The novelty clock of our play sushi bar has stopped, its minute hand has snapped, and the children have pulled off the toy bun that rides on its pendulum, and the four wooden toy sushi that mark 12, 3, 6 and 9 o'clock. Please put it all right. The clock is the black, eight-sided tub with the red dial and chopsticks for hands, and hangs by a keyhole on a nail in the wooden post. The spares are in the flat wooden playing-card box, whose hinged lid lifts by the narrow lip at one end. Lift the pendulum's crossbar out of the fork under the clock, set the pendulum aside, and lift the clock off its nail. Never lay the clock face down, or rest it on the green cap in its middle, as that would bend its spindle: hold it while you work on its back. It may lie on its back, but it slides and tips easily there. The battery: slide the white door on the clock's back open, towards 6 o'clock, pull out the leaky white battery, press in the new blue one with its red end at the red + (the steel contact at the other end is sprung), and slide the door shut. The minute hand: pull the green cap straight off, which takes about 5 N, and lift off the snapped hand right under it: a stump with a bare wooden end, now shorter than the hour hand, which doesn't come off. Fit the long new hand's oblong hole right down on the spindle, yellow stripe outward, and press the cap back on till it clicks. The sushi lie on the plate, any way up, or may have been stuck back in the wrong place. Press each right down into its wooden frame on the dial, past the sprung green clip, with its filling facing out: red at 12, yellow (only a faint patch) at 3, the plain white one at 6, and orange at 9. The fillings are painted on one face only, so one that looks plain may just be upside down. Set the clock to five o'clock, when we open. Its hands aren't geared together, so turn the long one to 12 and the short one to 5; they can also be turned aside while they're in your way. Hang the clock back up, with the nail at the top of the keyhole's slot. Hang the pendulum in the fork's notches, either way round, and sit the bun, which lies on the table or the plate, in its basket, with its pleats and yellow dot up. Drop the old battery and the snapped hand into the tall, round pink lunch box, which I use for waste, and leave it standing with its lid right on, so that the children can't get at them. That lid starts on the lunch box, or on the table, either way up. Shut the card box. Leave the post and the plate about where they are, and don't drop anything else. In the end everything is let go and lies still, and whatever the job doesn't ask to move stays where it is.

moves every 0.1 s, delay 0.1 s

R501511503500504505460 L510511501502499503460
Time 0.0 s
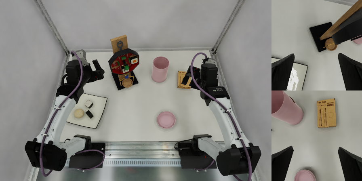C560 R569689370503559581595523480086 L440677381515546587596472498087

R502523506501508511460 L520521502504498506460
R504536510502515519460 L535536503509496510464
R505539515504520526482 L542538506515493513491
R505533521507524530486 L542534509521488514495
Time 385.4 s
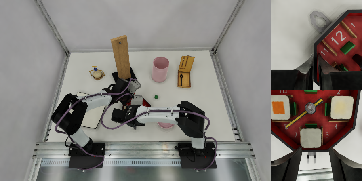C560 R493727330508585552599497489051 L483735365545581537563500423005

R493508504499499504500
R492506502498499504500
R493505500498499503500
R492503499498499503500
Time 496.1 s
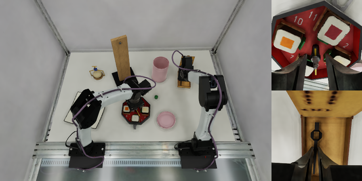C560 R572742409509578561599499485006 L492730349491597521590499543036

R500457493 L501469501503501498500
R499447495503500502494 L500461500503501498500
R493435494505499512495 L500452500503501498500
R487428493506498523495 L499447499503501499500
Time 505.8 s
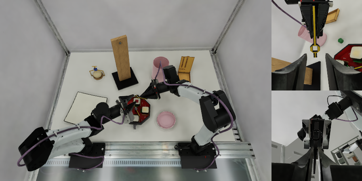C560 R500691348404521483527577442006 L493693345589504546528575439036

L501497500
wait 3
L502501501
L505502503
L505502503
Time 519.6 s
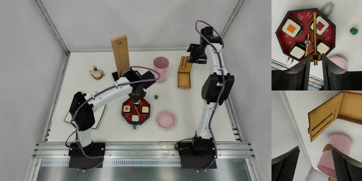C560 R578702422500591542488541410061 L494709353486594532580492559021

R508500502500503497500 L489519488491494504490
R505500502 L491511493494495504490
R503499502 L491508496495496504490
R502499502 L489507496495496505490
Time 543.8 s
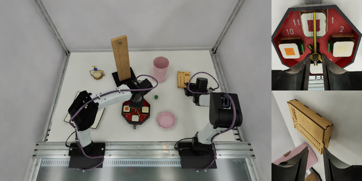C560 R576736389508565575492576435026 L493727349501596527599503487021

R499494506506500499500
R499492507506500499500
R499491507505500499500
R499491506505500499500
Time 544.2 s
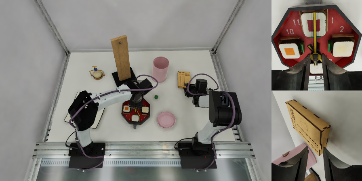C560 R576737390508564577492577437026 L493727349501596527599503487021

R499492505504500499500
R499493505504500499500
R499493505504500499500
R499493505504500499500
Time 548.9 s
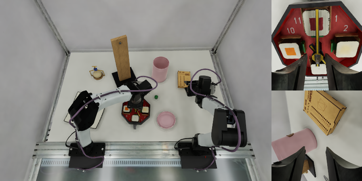C560 R571721384500563577520576438037 L492729348500597526599504486034

R472503490488462482500 L513481509503499494500
R470503488488461482500 L512482508503499494500
R470502487488462483500 L511482507502499494500
R469502485488462483500 L509483506502499495500
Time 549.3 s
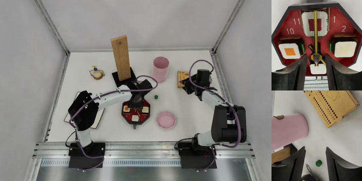C560 R564720384488571570552564444037 L493728349500596527599503486034

R469502484488462482500 L509483505502499495500
R468502484488462482500 L509483505502499495500
R469501484488463482500 L508482505502499495500
R469502483487463482500 L508474504502499496500
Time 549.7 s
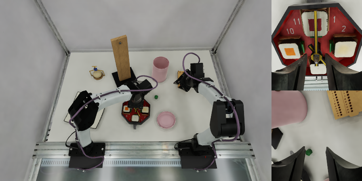C560 R555719384479579558579548462037 L493728349500596527599503486034

R470502482487464482500 L507466504501499496500
R470503481487464482500 L505458503501499496500
R471504481487465481500 L503456500500499497500
R472505481488466480500 L490454501500504498500
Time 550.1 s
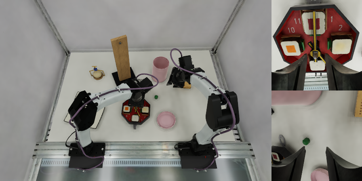C560 R544718382475587542594532490037 L493723350500596527599503486034

R472506481488466480500 L479451504500509497500
R472508481488467479500 L459453510501515496500
R473510481488467479500 L445454515502520494500
R474515481488467479500 L435459515503524494500
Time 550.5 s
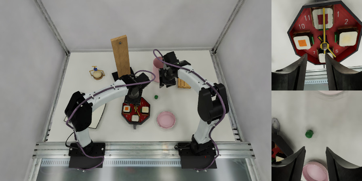C560 R533719380478593530597517517037 L486716351501597525598504479034

R475520481488467479500 L432468511502527496500
R486527483490474482500 L435473509501530496500
R496532486492481486500 L437474507501532496500
R506523489494490490500 L437472504501532496500
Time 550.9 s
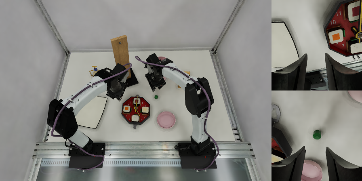C560 R522727377488598516588503548037 L461709358509597524591502458034

R509513492495495494500 L438470502502533496500
R509508493496498496500 L440466499502533496500
R508506493496499497500 L441464498502533496500
R507506493496500497500 L451462498503529495500
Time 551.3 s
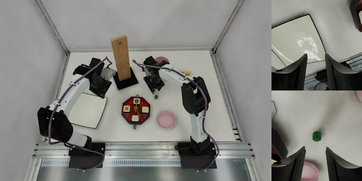C560 R522729377490598516586501551037 L439704359514597518579500438034

R507506493496500497500 L461460500504525494500
R507506493496500497500 L482469498504519494500
R507506493496500497500 L497477496503514494500
R507506493495500497500 L507485496502509495500
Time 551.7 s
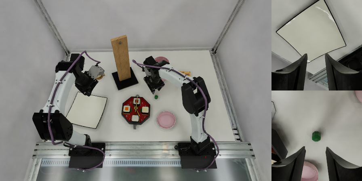C560 R523729377490598516586500551037 L428698360519597517567500426034

R507506493495500498500 L508486498502505495500
R507506493495500498500 L507486500503502495500
R507505492496500498500 L507486500503501495500
R506505492496500498500 L507486501503501495500
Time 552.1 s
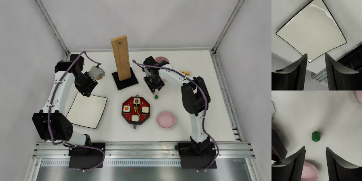C560 R523729377491598516586500551037 L428698359519597515564499423034

R506505492496500498500 L507486501503501495500
R506505492496501498500 L507486501503500495500
R506505492496501498500 L507486501503500494500
R506505492496501498500 L508486501503500494500
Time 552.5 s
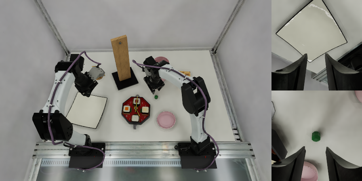C560 R523729377491598516586500551037 L428698359519597515563499423034

R507505493496501498500 L507486501503500495500
R507505493496501498500 L507486501503500495500
R506505493496500498500 L507486501503500495500
R505504493496500498500 L507486501503500495500
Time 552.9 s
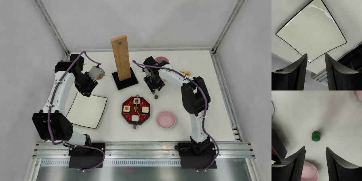C560 R523729377491598516586500551037 L428698359520597515563499423034

R505504493496500498500 L507486501503500495500
R505504493496500498500 L507486501503500495500
R505504493496500498500 L507486501503500495500
R505504493496500498500 L506487501503500495500
R505504493496500498500 L504490500503499497500
R504504494497500498500 L502494499
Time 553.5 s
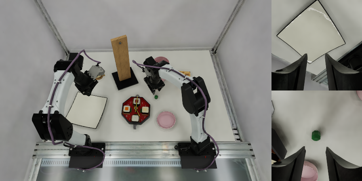C560 R523729376491599515586500551037 L429696360523596516563498422034

R502503496 L500496499
R502502497 L500496499
R502502498 L500496499
R502502498 L500496499
R501502498 L500496499
R501502498 L500496499
R501502498 L500496499
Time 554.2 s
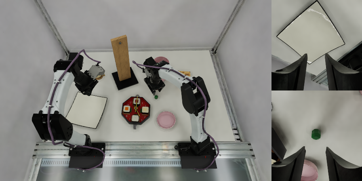C560 R524730375492599513586500551037 L430695360523596517563498422034

R502502499 L500497499
R502502499
R502502499
R501501498
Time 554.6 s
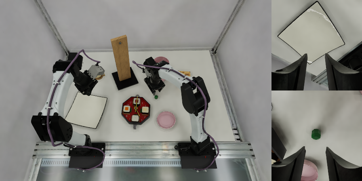C560 R524730375492599513586500551037 L430694359524595518563499422034

R501501498
hold
hold
hold
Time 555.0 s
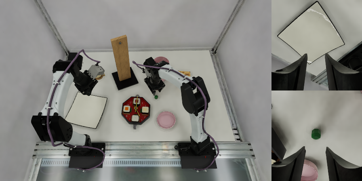C560 R524730375493599513586500551037 L430694359524595518563499423034

R501510499499503500500
R501517498500505500500
R501522498500506500500
R499518502502506501500
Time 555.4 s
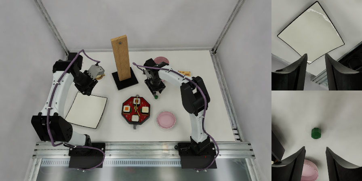C560 R525733373494599510586500551037 L430694359524595518564499423034

R496513507503505502500
R494510510504504503500
R494509510504503503500
R496507508503503502500
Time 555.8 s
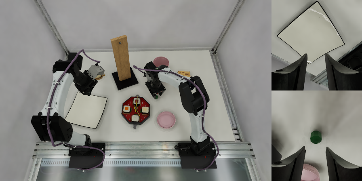C560 R525738372495599510588500548037 L430694359524595518564499423034

R497507507503503502500
R497507507503503502500
R497509507503503502500
R497509507503502502500
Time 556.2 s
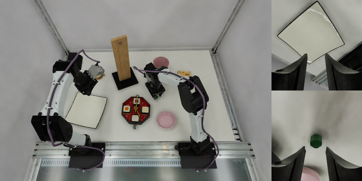C560 R525740372495599510588500548037 L430694359524595518564499423034

R497506508503502502500
R497503508503502502500
R497500508503502502500
R497500507503502502500
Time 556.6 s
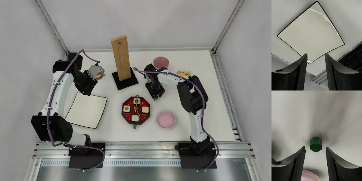C560 R525742372495599510588500548037 L430694359524595518564499423034

R498500507503502502500
R498500507503502502500
R498499507502502502500
R498499507502502502500
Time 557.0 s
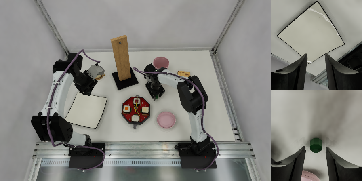C560 R525742372495599510588500548037 L430694359524595518564499423034

R498498507503502502500
R498498507502502502500
R498499507502502502500
R497499507502502502500
R498498507502502502500
R498498507502502502500
R497498507503502502500
R497498507503502502500
R498498507502502502500
R498498507502502502500
R498498507502502502500
R498498507503502502500
R498498507502502502500
R497498507502502502500
R498498506502502502500
R498498506502502502500
R498498506502502502500
R498498506502502502500
R498498506502502502500
R497498506502502501500
R497498504
R497498503
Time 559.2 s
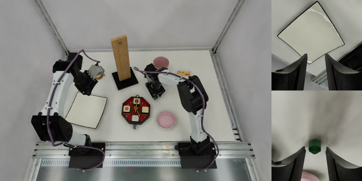C560 R525742373494599511589500546037 L430694359524595518564499423034

R497498503
R498498503
R498498503
R498498503
R497498503
R498498503
R498498503
R498498503
R498498503
R498498503501500501462
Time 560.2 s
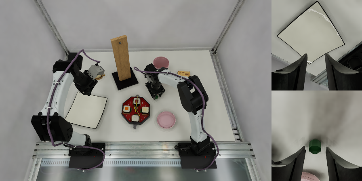C560 R525742373494599511589500546037 L430694359524595518564499423034

R498498503501500501463
R498498503501500501475
R498498502501500501479
R498498502501500500479
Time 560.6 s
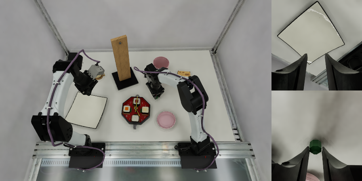C560 R525742374494599512589500546022 L430694359524595518564499423034

R498499502501499500479
R498498502
R499498502
R498498501
R499499501
R499499501
R499499501
R499499501
R499499501
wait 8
R497494505502500501490
R493488510503500502490
R493481511505500503490
R495477507505500504490
R501484499
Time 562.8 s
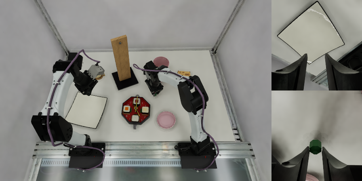C560 R523739378491598517589500546022 L430694359524595518564499423034

R502486496501500501490
R502478495
R503470493500500500490
R503460492499498500490
R502452492499496500490
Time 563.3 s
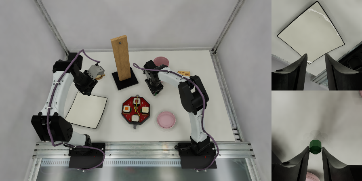C560 R523736378492598516589500546022 L430694359524595518564499423034

R487450480498489499490
R473452467497483498490
R460456452497478497490
R452459443497476497490
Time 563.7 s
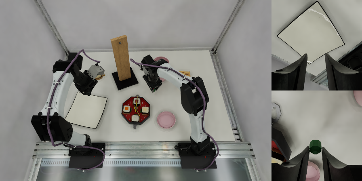C560 R516724375490598516583499556022 L430694359524595518564499423034

R454461440497478497490
R458460443498481497490
R463463445498483497490
R466468445497484496490
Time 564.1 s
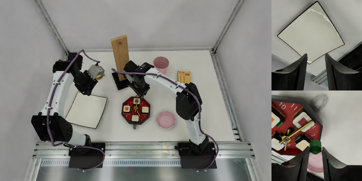C560 R497713359486598514566499575022 L430694359524595518564499423034

R480492457496489495490
R493515471496494494490
R506524484495499493490
R511522493496501494490
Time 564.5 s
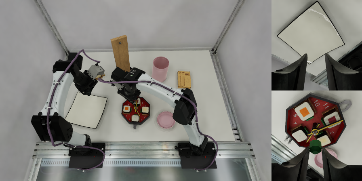C560 R490710348486598511557498582022 L430694359524595518564499423034

R506511497498502497490
R504507498
R505506498
R505506497498502498490
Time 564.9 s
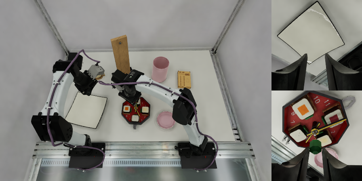C560 R490712348487599511557498582022 L430694359524595518564499423034

R505506497498502498490
R505506497498502498490
R505506497498502498490
R505506497498502498490
R505506497498502498490
R504504498
R502502499
hold
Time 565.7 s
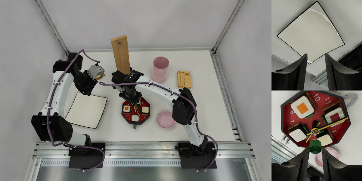C560 R491713348489599510557498582022 L430694359524595518564499423034

hold
R501505499
R501509499499500501490
R501512498
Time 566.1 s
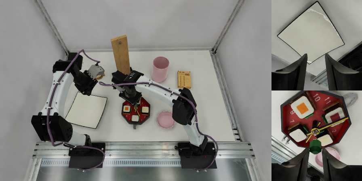C560 R492715347490599509558498582022 L430694359524595518564499423034

R499510499
R496502501500500504490
R495500502501500505490
R496500502500500504490
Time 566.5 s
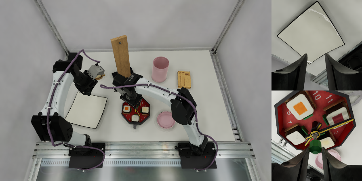C560 R492719347491599508558498581022 L430694359524595518564499423034

R497502501500500504490
R497500501500500504490
R497498500500500504490
R497495500500500504490
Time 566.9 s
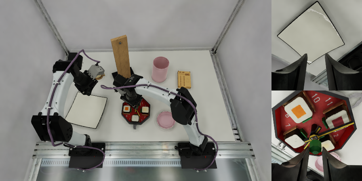C560 R492721347491599508558499581022 L430694359524595518564499423034

R498494500500499503490
R499493500
R499493500
R499493500
R499493500
R499493500
R499493500
R499493500
R499493500
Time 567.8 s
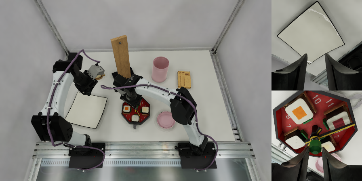C560 R492721347490599508558499581022 L430694359524595518564499423034

R499494500
R499494500
R499495500
R499497499
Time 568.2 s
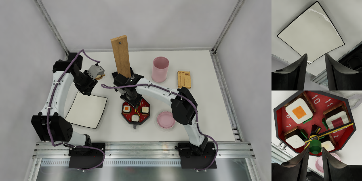C560 R492720348489599508559500581022 L430694359524595518564499423034

R499498499
R499499499
R499498499
R499498499
R499498499
R499498499
R499498499
R499498499
R499499499
R497500497
R496501495500499501490
R496501495
R496501495
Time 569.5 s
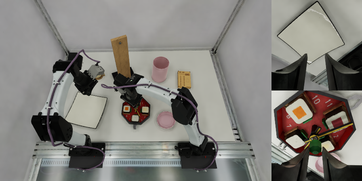C560 R492721348489599509558500581022 L430694359524595518564499423034

R496499496
R496499496
R497499496
R497499496
R497499496
R497498496
R497498496
R497498496
R497498496
R497498496
R497498497
R498499497
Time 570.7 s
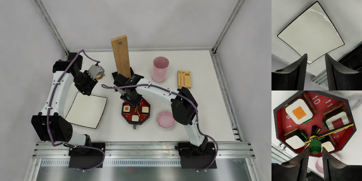C560 R492721348488599509558500581022 L430694359524595518564499423034

R498500497
R498500497
R498500497
R498500497
R498500497
R498500497
R498500497
R498500498
hold
